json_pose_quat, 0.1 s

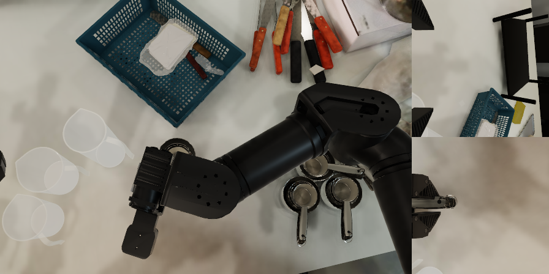R 325 105 92, 8 -4 -100, 50 87 1, 18. L 478 446 192, 73 -31 -60, -37 -93 3, 108. Camera 206 44 866, 26 -7 -96, -24 -97 0
{"right": {"position": [0.325, 0.105, 0.092], "rotation": [0.046, 0.258, 0.965, -0.010], "gripper": 0.018}, "left": {"position": [0.478, 0.446, 0.192], "rotation": [0.097, 0.880, -0.164, 0.436], "gripper": 0.108}}

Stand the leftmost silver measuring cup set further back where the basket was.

{"right": {"position": [0.323, 0.128, 0.070], "rotation": [0.039, 0.297, 0.954, -0.012], "gripper": 0.000}}
